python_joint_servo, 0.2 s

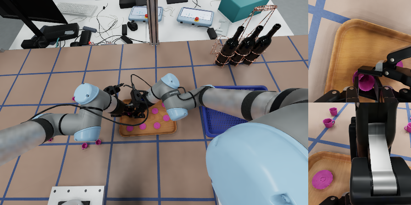R joints 109 -51 104 -149 -44 -86, 468 146 20, -21 71 -68, 96 28 0, 35. L joints -92 -106 -128 -28 74 -20, 465 148 28, 9 -28 -96, 26 -92 29, 28. Camera 225 -13 697, 41 3 -91, -2 -100 -5
right.servo_j([1.910, -0.887, 1.818, -2.598, -0.763, -1.492])
right.gripper.move(0.035)
left.servo_j([-1.613, -1.849, -2.240, -0.495, 1.299, -0.350])
left.gripper.move(0.028)

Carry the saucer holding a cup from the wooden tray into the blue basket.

right.gripper.move(0.026)
left.servo_j([-1.613, -1.840, -2.240, -0.505, 1.299, -0.350])
left.gripper.move(0.041)
